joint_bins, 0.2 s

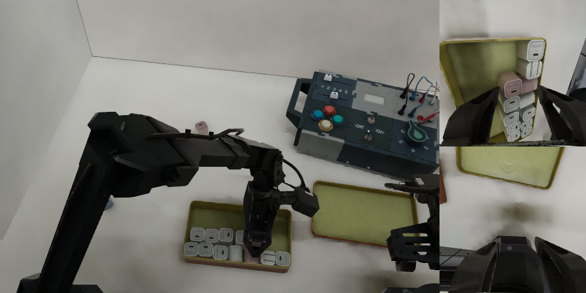R joints -2 -41 71 -1 59 -1, 105 -297 143, 0 0 -100, 1 -100 0, 52. L joints -51 34 11 -18 64 55, 188 -25 43, -41 6 -91, -91 9 41, 60. Camera -110 44 820, 57 0 -82, 0 -100 0

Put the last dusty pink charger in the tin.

128 128 128 128 128 128 198 128 117 126 131 141 124 234
